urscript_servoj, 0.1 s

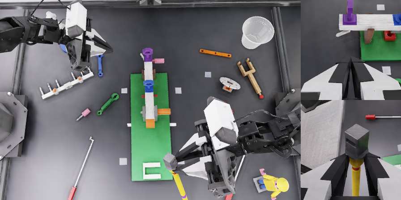R joints 19 -15 43 47 -5 -17, -128 -58 236, -25 88 -41, 90 5 -44, 17. L joints 46 -1 47 -91 35 120, 192 118 124, 2 -82 -58, -100 -3 1, 0. Camera -156 -7 800, 29 1 -96, -1 -100 -1
servoj([0.3273, -0.2703, 0.7530, 0.8183, -0.0794, -0.2933]) # right
rq_move(182) # right
servoj([0.7956, -0.0223, 0.8173, -1.5855, 0.6180, 2.0945]) # left
rq_move(255) # left

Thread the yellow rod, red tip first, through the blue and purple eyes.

servoj([0.3363, -0.2675, 0.7392, 0.8681, -0.0991, -0.3639]) # right
rq_move(255) # right
